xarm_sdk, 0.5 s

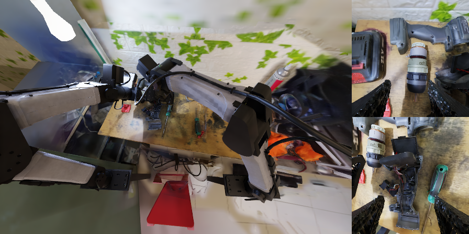R 355 95 106, 28 25 -93, 0 -97 -26, 76. L 417 236 78, 61 -9 -79, -15 -99 0, 57. Camera 34 -15 561, 45 5 -89, 4 -100 -3
right.set_servo_cartesian([355.1, 94.8, 106.0, -164.4, -16.0, -4.2])
right.set_gripper_position(689)
left.set_servo_cartesian([417.2, 235.5, 78.1, -179.9, -37.8, -8.8])
left.set_gripper_position(513)

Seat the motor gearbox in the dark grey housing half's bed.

right.set_servo_cartesian([351.4, 99.5, 104.8, -164.4, -14.7, -4.0])
right.set_gripper_position(695)
left.set_servo_cartesian([413.4, 226.2, 78.4, -180.2, -39.0, -10.4])
left.set_gripper_position(518)
